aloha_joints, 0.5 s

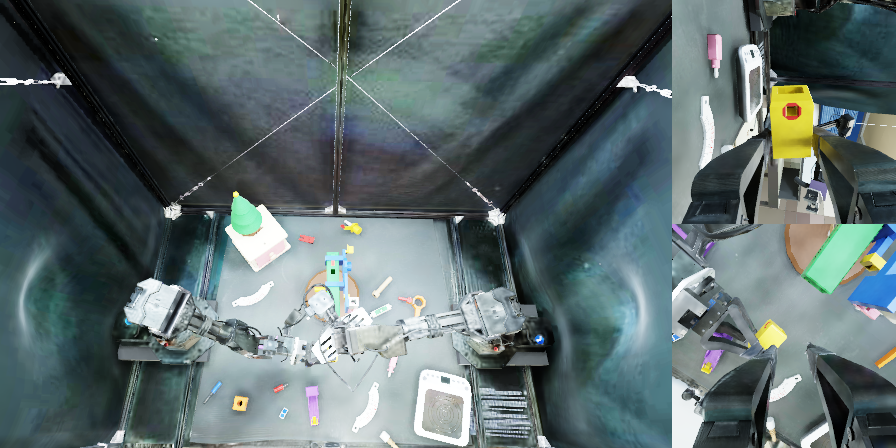R joints 12 17 -25 -15 91 62, -45 0 264, 24 17 -96, 63 -78 2, 21. L joints -16 10 51 -15 -54 -86, -93 9 156, -7 -99 -15, 5 -16 99, 27. Camera -217 19 1256, 44 -1 -90, 1 -100 2
[-0.281, 0.178, 0.898, -0.267, -0.940, -1.504, 0.42, 0.207, 0.291, -0.445, -0.268, 1.586, 1.081, 0.34]

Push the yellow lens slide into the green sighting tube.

[-0.146, 0.213, 0.926, -0.246, -1.139, -1.496, 0.00, 0.203, 0.293, -0.466, -0.274, 1.598, 1.090, 0.32]
